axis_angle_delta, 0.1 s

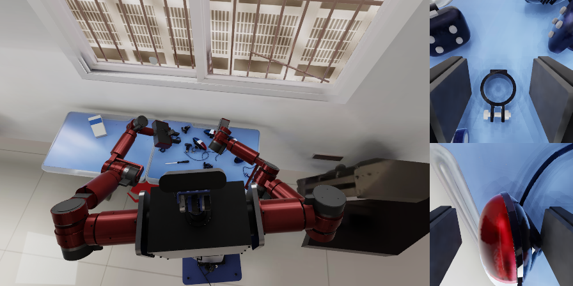R 559 -97 38, 46 9 -88, -83 39 -39, 54. L 556 141 27, 12 -72 -68, -99 -16 0, 41. Camera -156 -44 1267, 47 -2 -88, -7 -100 -1

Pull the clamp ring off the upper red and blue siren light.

right position: 0.0 0.0 0.0; rotation: 0.24 -0.18 0.95 0.2; gripper: 5.4
left position: 0.1 0.0 0.2; rotation: 0.27 -0.57 -0.77 0.1; gripper: 4.0
